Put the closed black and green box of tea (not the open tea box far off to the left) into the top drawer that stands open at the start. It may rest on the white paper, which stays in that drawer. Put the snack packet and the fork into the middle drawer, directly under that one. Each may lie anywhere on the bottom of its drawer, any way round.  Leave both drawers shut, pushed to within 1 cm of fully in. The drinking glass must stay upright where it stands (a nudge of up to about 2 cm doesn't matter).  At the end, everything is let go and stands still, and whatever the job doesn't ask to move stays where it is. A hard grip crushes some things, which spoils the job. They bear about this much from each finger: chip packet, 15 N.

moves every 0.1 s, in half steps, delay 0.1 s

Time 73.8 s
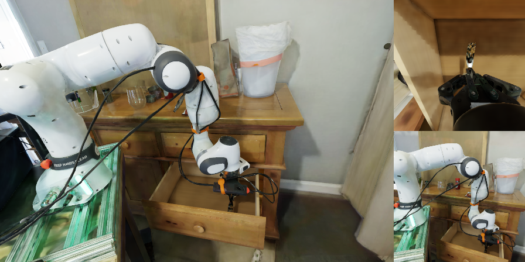C528 R523691415502600508404499527009e479526391

R503568510498508500491
R501562508498508502491
R501556508498508502491
R499546508498506502491
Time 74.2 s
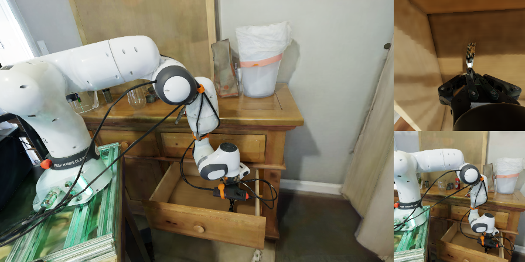C528 R524697416503600509404500530009e478533392

R497540508496504504491
R495536508496504504491
R493536507496504504491
R493536505496504504491
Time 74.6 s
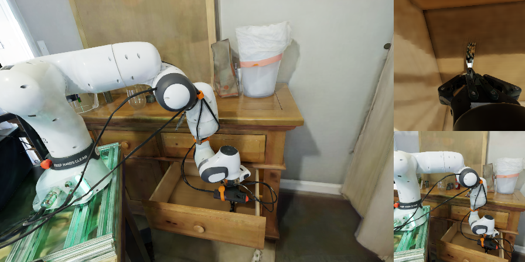C528 R524701416503600509405500532009e477537392

R492538503496504504491
R492532501496504504491
R492526501
R492520499
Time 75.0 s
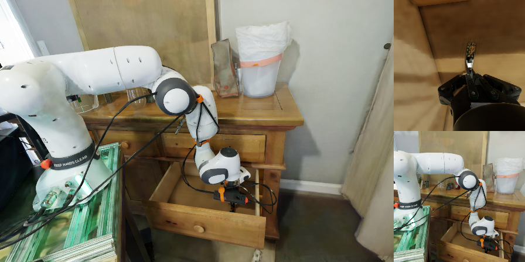C528 R524703417504600509406500533009e476540392

R490516499
R490516499496500504491
R488516499496500504491
R492514499
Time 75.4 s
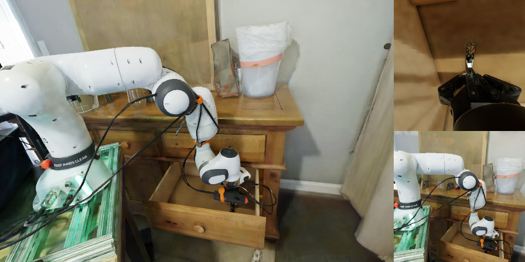C528 R524704417503600509406500534009e476541393

R494510497
R498506498
hold
hold
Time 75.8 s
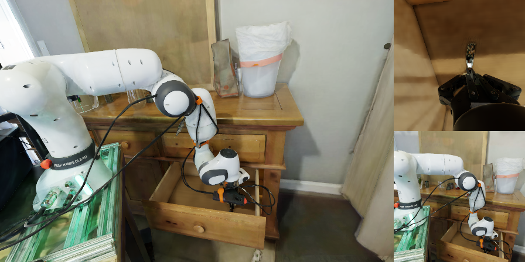C528 R523706417502600507406500534009e475542394

hold
hold
hold
hold
R498496500500500502540
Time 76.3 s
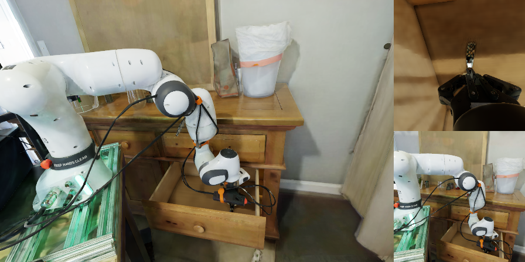C528 R524706417503600507406500534009e475543394

R498496500500500502540
R500494500500500500540
R500494500500500500540
R500478498500500500540
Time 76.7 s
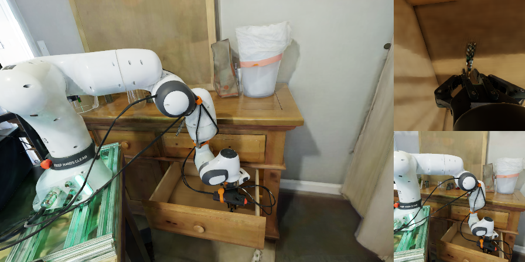C528 R523706417502600507406500533034e475542394

R498464496500500500540
R497440492500500500538
R493418487500500500529
R490400483500500500520
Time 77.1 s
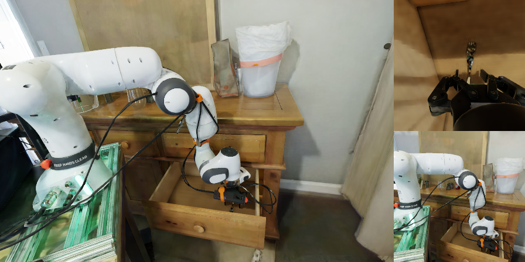C528 R524703417502600507406500533072e476539394

R488388481500500500510
R482378478
R478372476
R476368476
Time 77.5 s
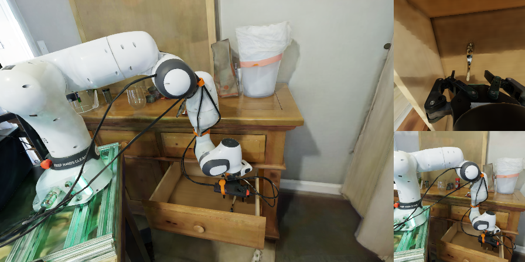C528 R525691416502600507406500534087e478527394

R474364475
R472362477
R470362477
R462362478502492500500
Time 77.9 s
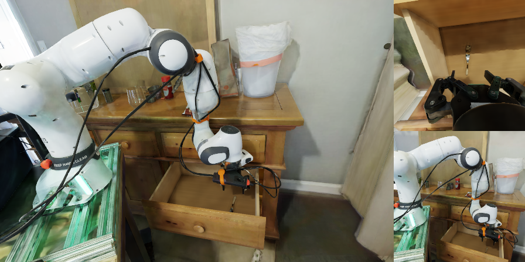C528 R525675413502600506406500535087e478511392

R456364477502486500500
R448366479502474498500
R442368482500466498500
R435370485500460498500
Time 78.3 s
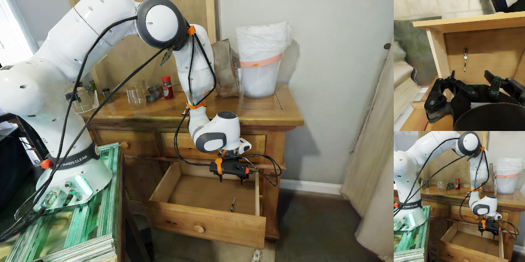C528 R522656410502600506404501529087e475492390

R433372487500458496500
R433374487500456496500
R435374489500456496500
R441374492502456496500
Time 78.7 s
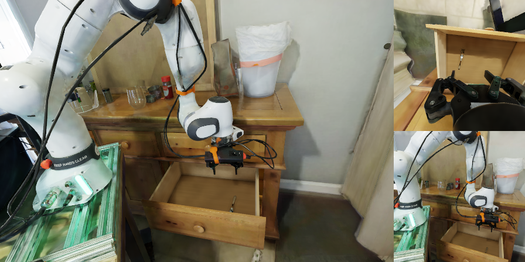C528 R515643409502600505401502513087e469479387

R444374496502456496500e422388452
R449374503500456496500
R453376503498456496500
R457376510496456496500
